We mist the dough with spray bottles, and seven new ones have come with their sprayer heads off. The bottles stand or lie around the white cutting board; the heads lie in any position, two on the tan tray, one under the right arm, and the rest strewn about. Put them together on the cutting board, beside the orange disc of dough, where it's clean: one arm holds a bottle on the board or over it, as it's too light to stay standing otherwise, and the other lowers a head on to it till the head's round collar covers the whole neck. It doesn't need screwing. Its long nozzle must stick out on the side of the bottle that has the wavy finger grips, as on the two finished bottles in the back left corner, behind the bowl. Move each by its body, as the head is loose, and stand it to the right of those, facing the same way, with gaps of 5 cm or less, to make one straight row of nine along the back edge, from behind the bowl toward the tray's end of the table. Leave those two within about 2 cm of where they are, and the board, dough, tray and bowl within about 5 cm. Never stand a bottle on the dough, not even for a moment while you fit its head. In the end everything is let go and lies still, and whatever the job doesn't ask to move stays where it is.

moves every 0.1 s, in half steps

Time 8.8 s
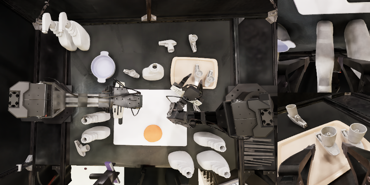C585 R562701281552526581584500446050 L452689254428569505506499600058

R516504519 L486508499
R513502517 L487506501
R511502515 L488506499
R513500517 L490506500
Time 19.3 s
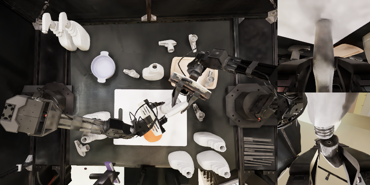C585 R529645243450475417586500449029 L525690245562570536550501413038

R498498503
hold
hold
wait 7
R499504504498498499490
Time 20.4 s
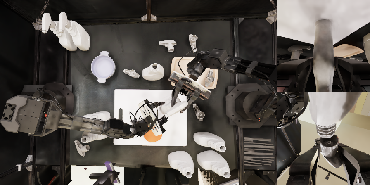C585 R529645244450475417586500449029 L525691245562570536550500413038

R497506508497496498490
R497512508496494495490
R499514509496494495490
R500510507498496496490
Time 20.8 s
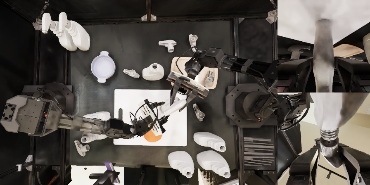C585 R528646245452474416587499451029 L525691245562570536550500413038

R500510503
R502514501
R502518501
R502518501
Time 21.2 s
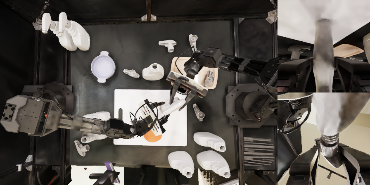C585 R528649245452474416587498451029 L525690245562570536550500413038

R502518501
R502518501
R503518500
R504520498
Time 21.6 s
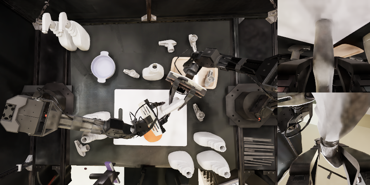C585 R528652245452474416587498451029 L525691245562570536550500413038

R504520498
R504520498
R504522498
R504520498
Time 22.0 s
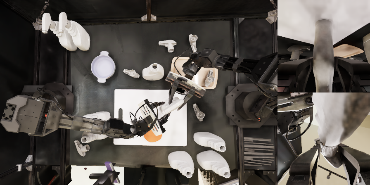C585 R528654245453474416587499452029 L525691245561570536550500414038

R503514500
R504510498
R504506498
R504504498
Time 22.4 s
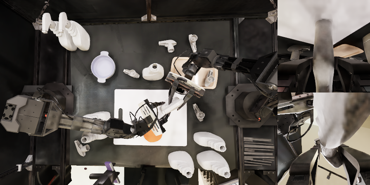C585 R528655245453474416587498451029 L525691245561570536550500413038

R504504498
R504506498
R503504500
hold
hold
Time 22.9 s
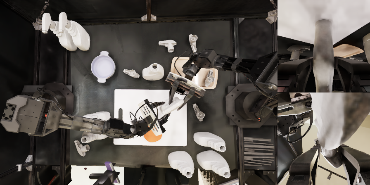C585 R528656245453474416587498452029 L525691245562570536550500413038

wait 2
R500500500500500500519
R500498500500500500519
R500498500500500500516
hold
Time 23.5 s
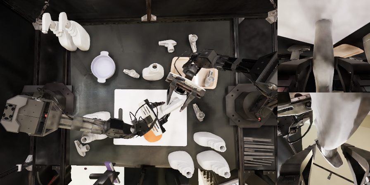C585 R528656245453474416587497452047 L525691245562570536550500413038

hold
hold
R510504517
R520508534
R526516549504500498500
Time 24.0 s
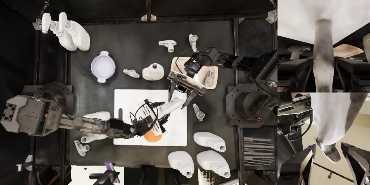C585 R530657249452475416587497451047 L525691245561570536550500413038

R526520556511500498500
R517524552524494498500 L500478500
R510526547535492496500 L497458500
R505526538536492494500 L474442501500492500490
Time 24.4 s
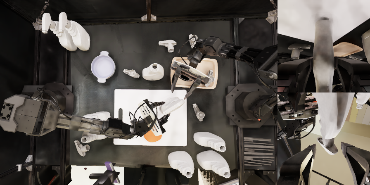C585 R533662257454488412588501453047 L525687245561570536551501414038

R504524532536492494500 L450440504500482500490
R503514527532494496500 L446454500500482500490
R502512524530494497500 L437466501500482500490
R501510526530494497500 L429472513500478503490
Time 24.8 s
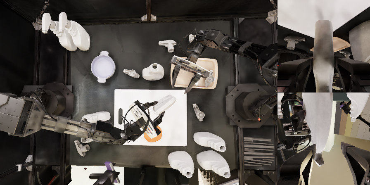C585 R534666262457506410590505457047 L516677246558570543560500420038

R500512527531494498500 L423470521500476503490
R499506519523496499500 L445484515500484503490
R499506519523496499500 L446488520500484503490
R501508523526496499500 L439486530500480503490
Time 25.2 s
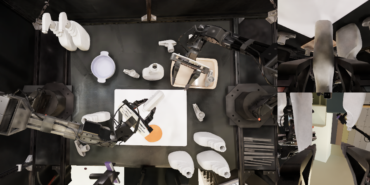C585 R535668265460517410592508461047 L508672249553570548568499426038

R500510527530494500500 L427482539500476503490
R498504523523496499500 L448492527502484504490
R496504522523496499500 L451496531502484504490
R498508526526496499500 L444498543502480504490
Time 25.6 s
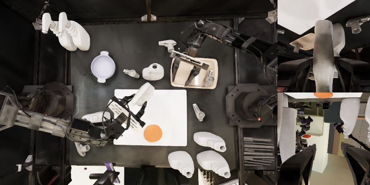C585 R535670268463530412593512465047 L498668254547570554575499434038

R499510529531496498500 L436492555500478503490
R498504523523498499500 L454498543500484503490
R497504525523496499500 L455502552502482504490
R497506528526494499500 L451506558501480506490
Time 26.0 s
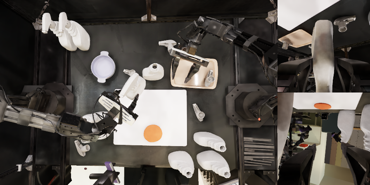C585 R536674273466544416594514469047 L489664262542570558582499443038

R497510532531494498500 L442504569502478504490
R495504524523496499500 L460508552502484504490
R495504524524496500500 L461510553502484504490
R494506528527496500500 L455512562501482506490
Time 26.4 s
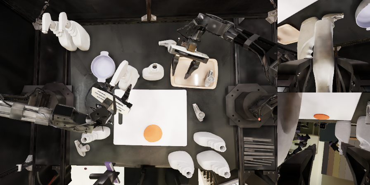C585 R536676277469555422595515473047 L482662271536570562587498451038

R494508533531494498500 L448512576501478506490
R494502523523494499500 L462514556501484506490
R491502523524494500500 L463516555502486504490
R490506527527494500500 L458518561501486506490
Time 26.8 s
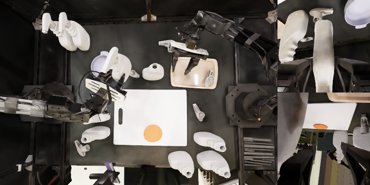C585 R537679282473565429596516478047 L476662281530570565591498460038

R491508533531492498500 L450520575501482506490
R491502523523494499500 L463518555501486506490
R490502525524494500500 L465522551503488507490
R489506532528494498500 L461524558503488507490
